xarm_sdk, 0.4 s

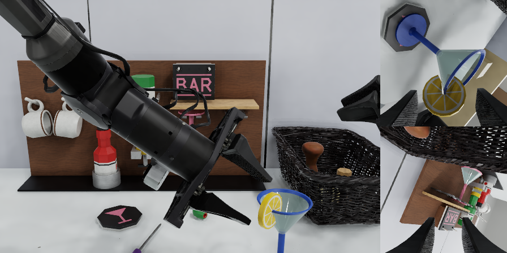R 451 -250 200, 61 68 -41, -79 49 -37, 27. L 262 -56 133, -1 -81 -59, 51 -51 69, 54. Camera -185 29 355, 96 -2 -28, -2 -100 0
right.set_servo_cartesian([451.0, -250.4, 199.9, -137.8, 56.7, -84.5])
right.set_gripper_position(228)
left.set_servo_cartesian([261.6, -55.9, 132.9, 130.5, 24.3, 18.8])
left.set_gripper_position(460)

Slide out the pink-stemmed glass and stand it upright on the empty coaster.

right.set_servo_cartesian([451.2, -250.4, 199.7, -137.8, 56.8, -84.5])
right.set_gripper_position(234)
left.set_servo_cartesian([281.1, -15.8, 135.8, 133.9, 17.9, 21.4])
left.set_gripper_position(461)
